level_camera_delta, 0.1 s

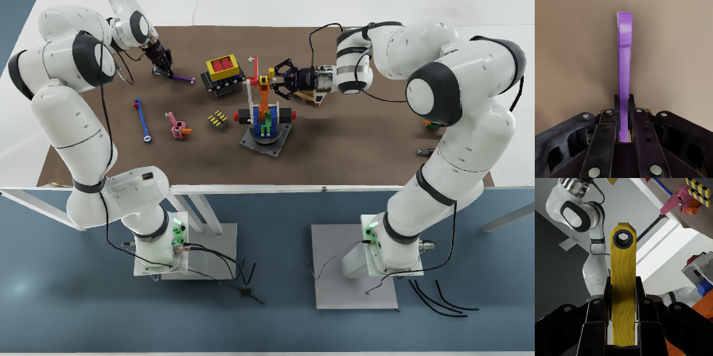R -21 790 731, -100 -1 0, 0 68 -74, 23. L -420 967 929, 21 98 -5, 24 -1 97, 10. Camera 982, -2 91 42, 100 2 0

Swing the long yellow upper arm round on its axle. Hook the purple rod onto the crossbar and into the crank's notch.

R501500499500500499478 L500500500500500500490
